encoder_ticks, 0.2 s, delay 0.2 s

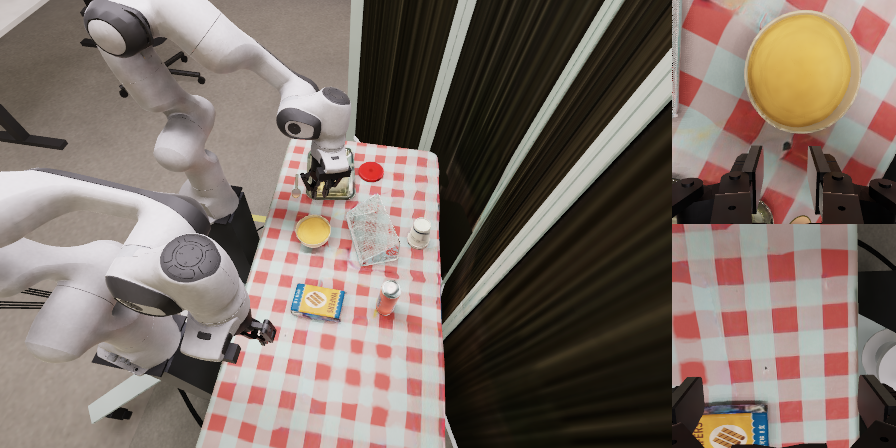R joints -1 -40 0 -153 -1 113 46, 333 -256 301, -1 -2 -100, -100 2 1, 85. L joints 2 -14 -2 -150 -10 128 23, 384 231 178, -13 -13 -98, -86 -49 18, 26. Camera 554 -424 1023, -10 54 -83, 98 19 0
2038,1597,2051,310,2037,3329,2570,85,2075,1890,2029,341,1937,3507,2304,26

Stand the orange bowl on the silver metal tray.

2038,1597,2051,310,2037,3329,2570,85,2078,2095,2021,422,1868,3578,2187,24
